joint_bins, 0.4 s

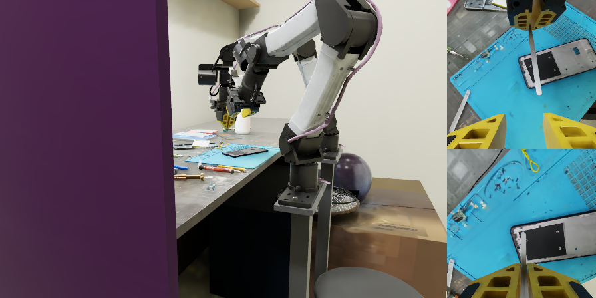R joints 24 110 91 -70 -1 65, 331 -75 103, 2 3 -100, -65 -76 -3, 4. L joints -36 61 43 -27 6 6, 241 32 155, 50 -50 -70, -70 -71 1, 28. Camera -134 961 250, 41 -89 -20, -91 -42 -1

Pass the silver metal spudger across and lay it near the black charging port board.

134 133 137 124 129 140 0 128 128 128 128 128 128 77
